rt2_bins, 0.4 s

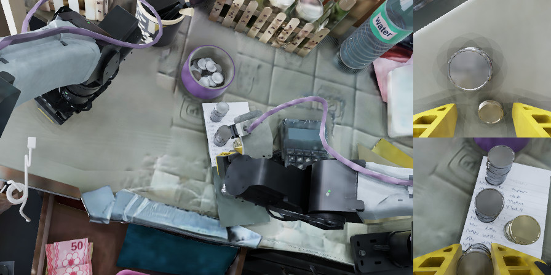R 187 -61 59, 59 18 -79, 30 -95 1, 23. L 310 220 14, 17 20 -96, 71 -70 -2, 46. Camera 4 192 722, 30 -29 -91, -9 -96 27

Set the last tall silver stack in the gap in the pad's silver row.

0 130 129 119 128 128 128 255 130 127 133 130 126 129 127
